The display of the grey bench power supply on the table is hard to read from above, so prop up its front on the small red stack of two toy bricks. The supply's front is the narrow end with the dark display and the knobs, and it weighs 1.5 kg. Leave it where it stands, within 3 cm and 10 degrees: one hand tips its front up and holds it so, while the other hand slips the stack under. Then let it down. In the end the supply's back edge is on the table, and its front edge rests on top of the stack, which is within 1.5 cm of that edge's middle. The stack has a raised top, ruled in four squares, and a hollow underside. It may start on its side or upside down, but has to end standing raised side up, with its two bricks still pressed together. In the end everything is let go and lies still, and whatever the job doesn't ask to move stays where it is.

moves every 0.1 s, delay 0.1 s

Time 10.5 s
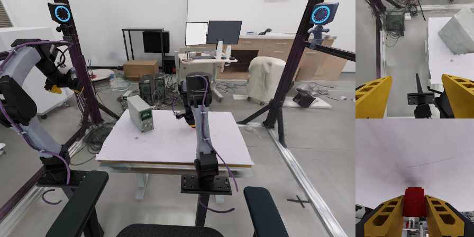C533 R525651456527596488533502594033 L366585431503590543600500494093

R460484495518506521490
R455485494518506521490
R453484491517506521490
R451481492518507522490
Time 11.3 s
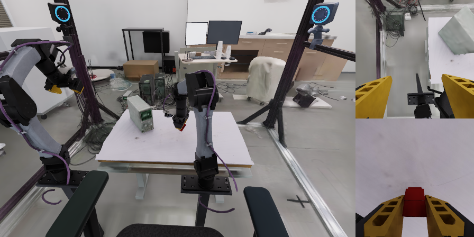C533 R503647443500600506544495590033 L366585431503590543600500494093

R456484497515506519490
R450483493516506520490
R457482498515504518490
R458481500515505519490
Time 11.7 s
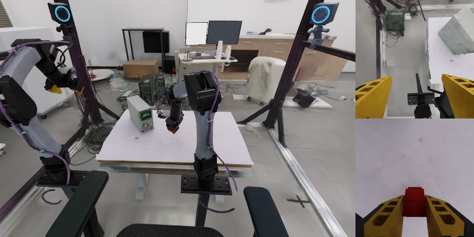C533 R492647437491599512548493588033 L366585431503590543600500494093

R456482499515506520490
R451482494515506521490
R457481497514504520490
R457480500515505521490
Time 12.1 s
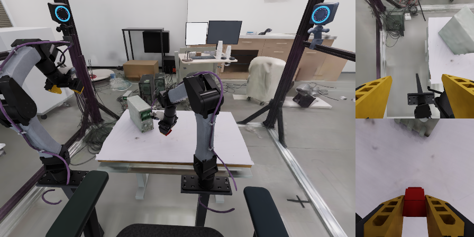C533 R480646432482596520551492585033 L366585431503590543600500494093

R454480500515506521490
R449480497515506522490
R456478501515505520490
R458477504515507521490
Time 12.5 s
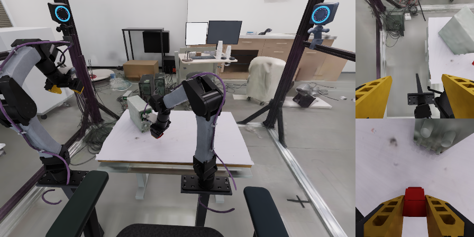C533 R468647426473593526554493584033 L366585431503590543600500494093

R457475504516508522490
R450475500517508523490
R458475502516506521490
R457473504516507522490
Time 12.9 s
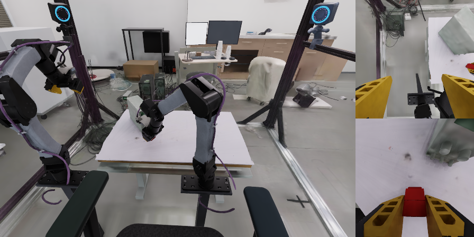C533 R457647422465588533558492581033 L366585431503590543600500494093

R456474506516508523490
R450476502517508525490
R458479503514506522490
R459483504514507522490
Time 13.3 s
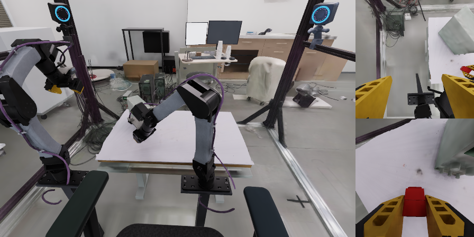C533 R447645420458580542562492578033 L366585431503590543600500494093

R457482505514508524490
R455481503515508525490
R453481501515508527490
R457477505516509528490
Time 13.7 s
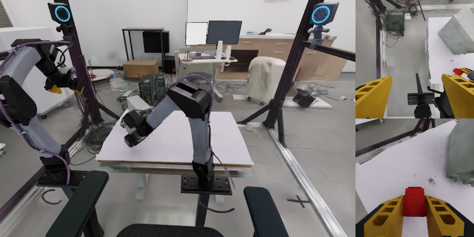C533 R434647417451570551566492575033 L366585431503590543600500494093

R461475508515509528490
R472473509513507525490
R476472511510506522490
R478472512509505519490
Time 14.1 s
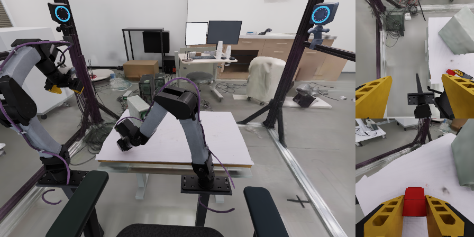C533 R426648417446559560571494570033 L366585431503590543600500494093

R479476510507503517490
R477475508507502516490
R475470509507502517490
R474467510507502518490
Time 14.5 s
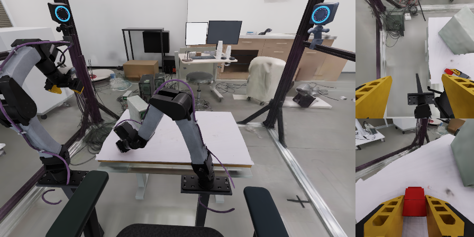C533 R424651418447558562572494569033 L366585431503590543600500494093

R476468509507501517490
R477470509507501516490
R480470508506501515490
R482469507506501515490
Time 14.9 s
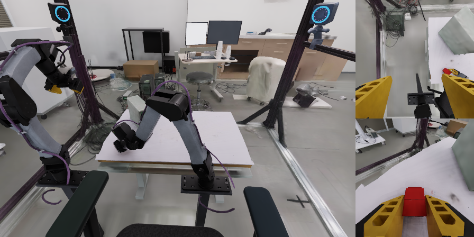C533 R421651419446556563573495568032 L366585431503590543600500494093

R485468506506501515490
R485469506506501514490
R486470506506500514490
R486470506505500514490
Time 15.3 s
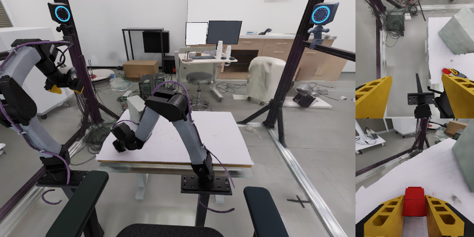C533 R421651419445555563573495568033 L366585431503590543600500494093

R486470506505500514490
R487471506505500514490
R487471506505500513490
R487471506505500513490
R487471506505500513490
R487471506505500513490
R487471506505500513490
R487471506505500513490
R487471506505500513490
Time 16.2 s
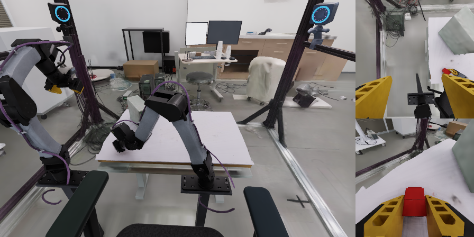C533 R420650419445554563573495568032 L366585431503590543600500494093

R487472506505500513490
R489475505504500512490
R491478504504500510490
R493481504503500508490
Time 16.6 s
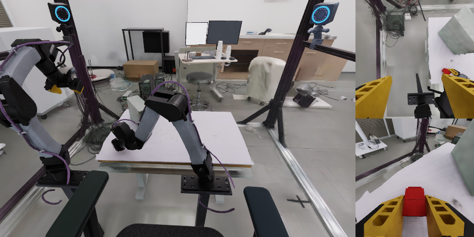C533 R419648419443551564573497568032 L366585431503590543600500494093

R493483504503500507490
R494483503503500507490
R494483503503500507490
R494483503503500507490
R494483503503500507490
R494484503503500507490
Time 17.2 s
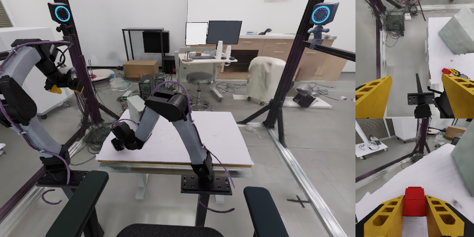C533 R419647419442550564573498568032 L366585431503590543600500494093

R495485503502500506490
R496488502502500504490
R498491502501500503490
R498491502501500503490
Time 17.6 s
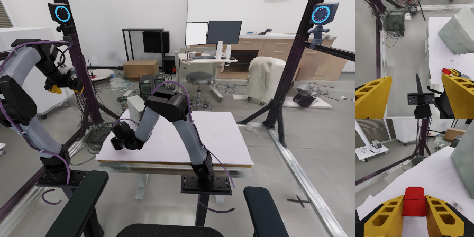C533 R418646420441547565573499568032 L366585431503590543600500494093

R498490502501500503490
R498491502501500503490
R498491502501500503490
R498491502501500503490
R498491502501500503490
R498491502501500503490
R498491502501500503490
R498492501
R498493501
R498494500
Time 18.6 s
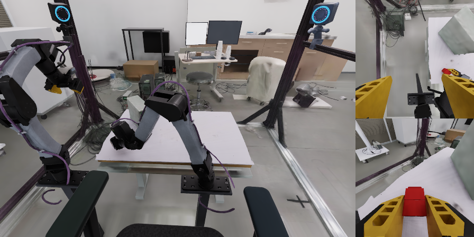C533 R417645420440546565574500568032 L366585431503590543600500494093

R499494500
R499494500
R499502501
R499508501
R499514501
R500519500
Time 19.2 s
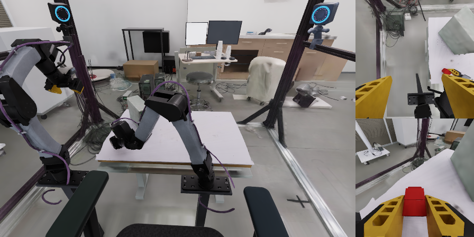C533 R417643420439544566573501568032 L366585431503590543600500494093

R502525499
R503524499
R504523499
R504523499
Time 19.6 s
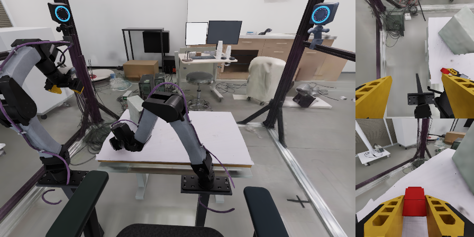C533 R416646420438543566573502568032 L366585431503590543600500494093

R505525499499500497490
R505525498499500497490
R506522498499500496490
R506519498499500496490
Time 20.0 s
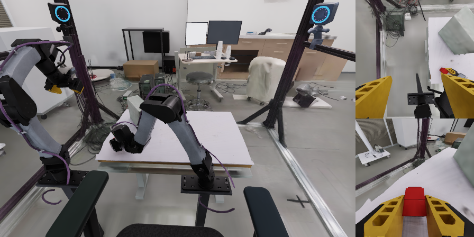C533 R415648421438542566573502568032 L366585431503590543600500494093

R507517498499500496490
R507518498499500496490
R507518498499500496534
R507519498499500495534
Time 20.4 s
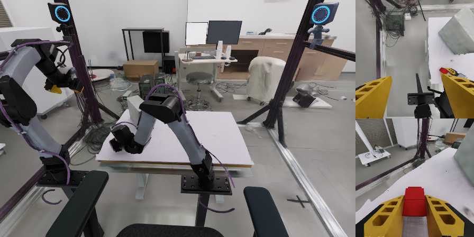C533 R415648421437541566573503568035 L366585431503590543600500494093

R508519498498500495528
R508520498498500495500
R508520498498500495500
R508520497498500495500
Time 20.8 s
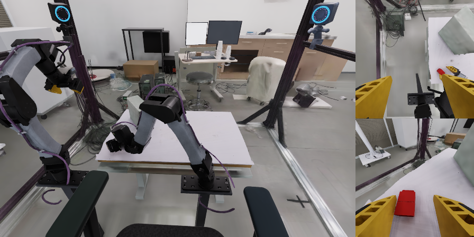C533 R415648421437541566573503568065 L366585431503590543600500494093

R507520497498500495500
R507520497498500495500
R508520498498500495500
R508520498498500495500
R508520498498500495500
R507520497498500495500
R507520497498500495500
R507518497498500495500
R507516498499500496500
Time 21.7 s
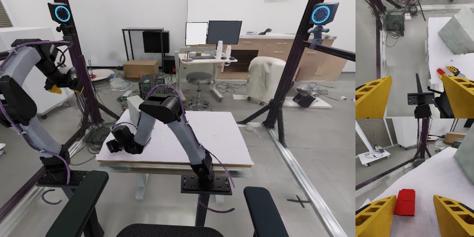C533 R415649421438542566573502568065 L366585431503590543600500494093

R507516498499500496500
R507516498499500496500
R507516498499500495500
R507516498498500495500
R507514498499500496500
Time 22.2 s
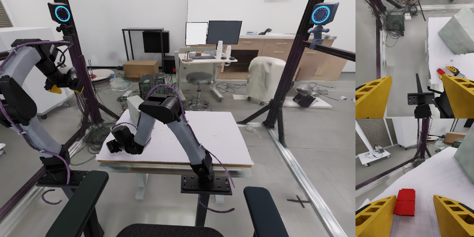C533 R415649421438542566573502568065 L366585431503590543600500494093

R507513497499500496500
R507513497499500496500
R507513498499500496500
R507513498499500496500
R507513498499500496500
R506513498499500496500
R507513498499500496500
R506511498499500497500
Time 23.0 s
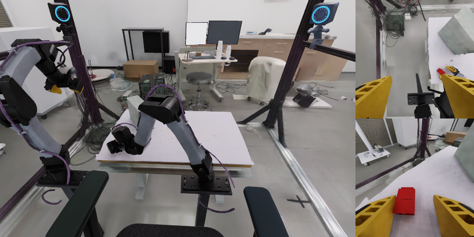C533 R415650421438543566573502568065 L366585431503590543600500494093

R505508498
R504507498
R504507499
R504507499
R504507499
R504507499
R504507499
R503506499
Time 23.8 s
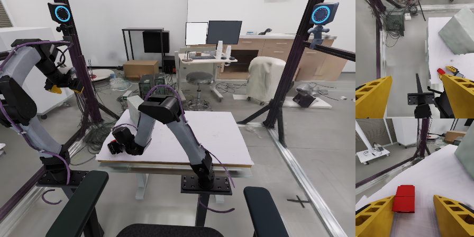C533 R416652420439544566573501568065 L366585431503590543600500494093

R501504499
hold
hold
hold
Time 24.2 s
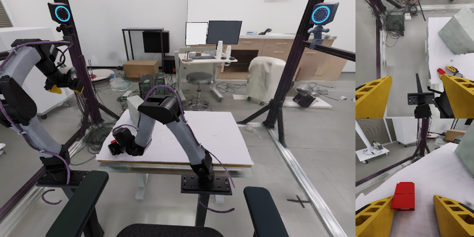C533 R417653420439544566573501568065 L366585431503590543600500494093

hold
R500500500500500499529
R500500500500500499529
R500500500500500499515
hold
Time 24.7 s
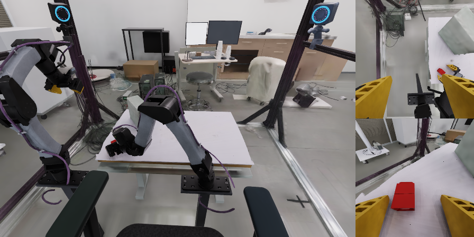C533 R417653420439544566574501568093 L366585431503590543600500494093

hold
hold
hold
hold
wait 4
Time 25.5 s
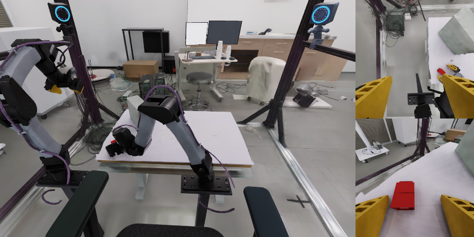C533 R417653420439545565574500568093 L366585431503590543600500494093

R499497500
R499497500
R499497501
R499497501
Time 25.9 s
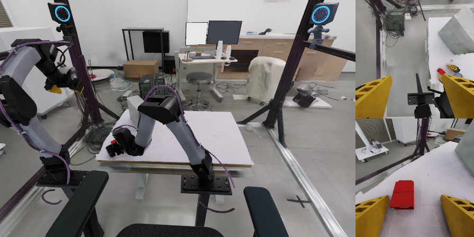C533 R417654420440546565574500568093 L366585431503590543600500494093

R499497501
R508488492499500501500 L503503499500494496500
R517480484498501500500 L505505498500489492500
R520478484 L505506498500488491500
R522467486498502501500 L511508497500487489500
R525464491497502501500 L517510496500487488500
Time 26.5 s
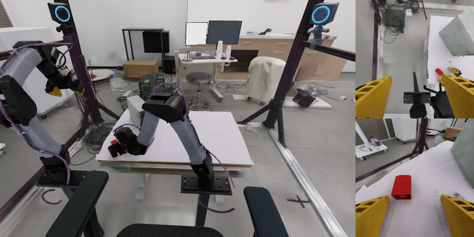C533 R422650417441548565574499567093 L367588430503591541600495503093

R532465493496503499500 L522513495499487486500
R533465500495503498500 L527518494497489486500
R534468506494503497500 L530522493495489486500
R535473511494503496500 L533525492493490486500
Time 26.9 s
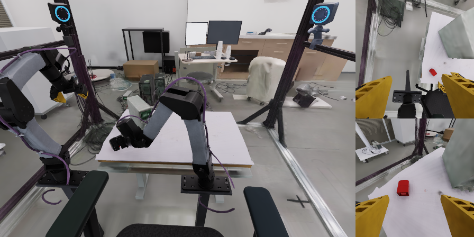C533 R430635416442548566575500566093 L374596427509593535598485515093

R534477514493502495500 L533526492492490486500
R530478514493500495500 L533527492491491487500
R526476515493499496500 L534527491490491488500
R514478510495497498500 L525517494493493491500
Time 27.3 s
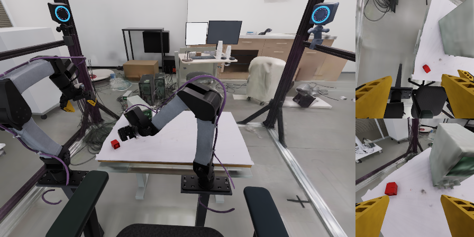C533 R441630423450555567580500561093 L384605423516596524595478524093

R510472513496496500500 L525519494492493492500
R511470516497496499500 L526523494489493493500
R515465523497497499500 L531532490485494493500
R514462527497497500500 L531534490483494495500
